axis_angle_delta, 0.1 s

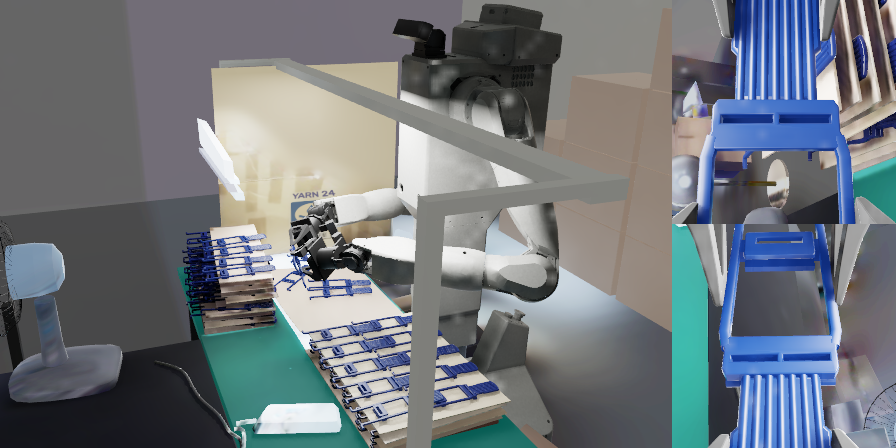R 471 -52 239, 61 77 -18, 40 -10 91, 38. L 488 36 240, 53 -79 -32, -40 10 -91, 57. Camera 950 1645 960, -31 -89 -34, -94 33 0

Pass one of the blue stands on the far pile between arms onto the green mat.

right position: 0.0 0.0 0.0; rotation: -0.61 0.60 -0.53 0.1; gripper: 1.2
left position: 0.0 0.0 0.0; gripper: 3.0
